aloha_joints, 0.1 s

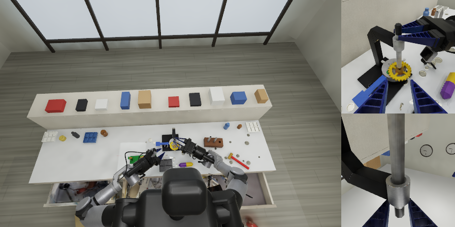R joints -37 -39 62 -62 -22 -55 116, 438 -30 190, 49 86 12, -87 49 0, 28. L joints -5 57 -32 -130 34 21 82, 361 65 189, 61 -70 -37, -76 -65 0, 35. Camera 31 19 1317, 49 -2 -87, -5 -100 0
[-0.086, 0.992, -0.554, -2.262, 0.593, 0.373, 1.438, 0.33, -0.642, -0.685, 1.086, -1.090, -0.378, -0.968, 2.023, 0.27]

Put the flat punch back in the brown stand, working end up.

[-0.086, 0.992, -0.554, -2.262, 0.593, 0.373, 1.438, 0.33, -0.642, -0.687, 1.087, -1.092, -0.378, -0.968, 2.023, 0.23]
